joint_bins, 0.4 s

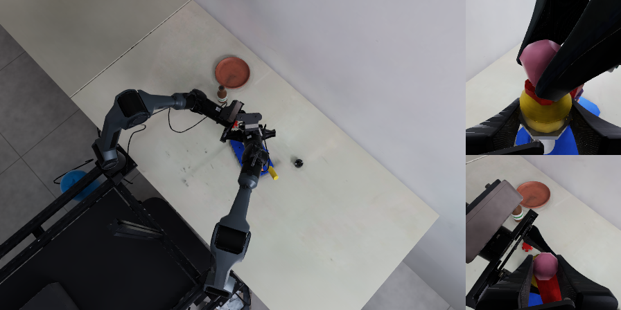R joints 31 114 -91 27 34 -36, 437 18 195, 45 54 -71, 77 -64 0, 29. L joints -14 123 -70 80 -49 -48, 436 20 133, 35 -86 -38, -93 -37 -1, 56. Camera 105 -255 1337, 18 20 -96, 73 -68 0

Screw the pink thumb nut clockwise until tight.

135 126 131 98 121 168 57 128 128 128 128 128 128 38
